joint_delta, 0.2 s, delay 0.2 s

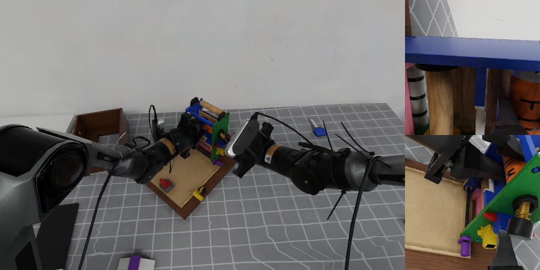R joints 35 101 -46 -3 -24 -24, 378 -30 145, 69 52 -50, 71 -60 37, 38. L joints -22 122 -52 24 -53 -104, 455 51 132, 74 -65 -19, 14 -12 98, 28. Camera 11 38 597, 66 2 -75, 0 -100 -3

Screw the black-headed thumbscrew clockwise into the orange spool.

R580534534775344138501 L500500500500500500472
